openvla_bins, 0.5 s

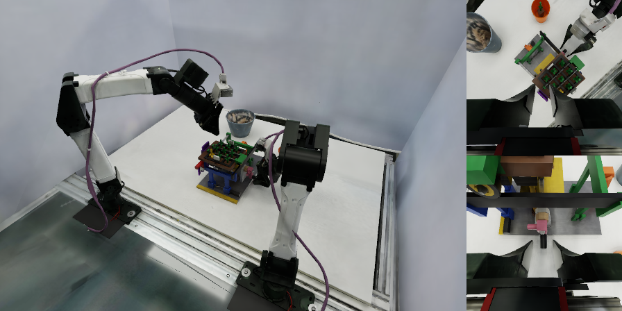R 93 82 917, -77 12 63, 47 -56 68, 45. L -61 -97 852, 68 41 61, 30 61 -74, 34. Camera 692, -1 -77 -63

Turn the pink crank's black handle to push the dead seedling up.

127 128 128 128 128 128 130 128 128 128 128 128 128 98
